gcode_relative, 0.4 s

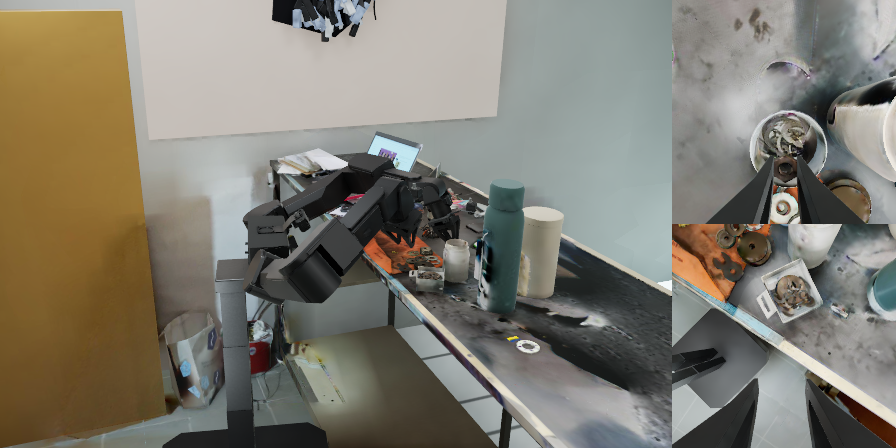R 451 -277 164, 30 30 -90, 70 -71 0, 36. L 649 -76 69, 34 -25 -91, -58 -82 0, 17. Base. Camera 79 -1732 756, 12 93 -34, 99 -13 0

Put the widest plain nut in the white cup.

T1 G91 G1 X0.0 Y0.0 Z0.0 A0.0 B0.0 C0.0 S36.1
T2 G91 G1 X0.8 Y-4.7 Z0.5 A-0.2 B-0.6 C0.0 S10.3
